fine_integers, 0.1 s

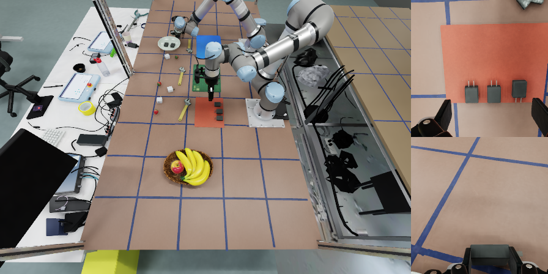R 691 -491 35, 19 -68 -71, -96 -27 0, 45. L 394 393 201, 0 0 -100, 1 -100 0, 89. Camera 438 1133 1019, -2 -48 -88, -100 -1 3
69125,-49131,3502,20286,-15310,8405,4466,39434,39271,20082,31379,80,-14,8860

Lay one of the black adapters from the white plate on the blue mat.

67218,-47509,7936,20589,-15736,7808,3162,39439,39273,20096,31390,79,-21,8829
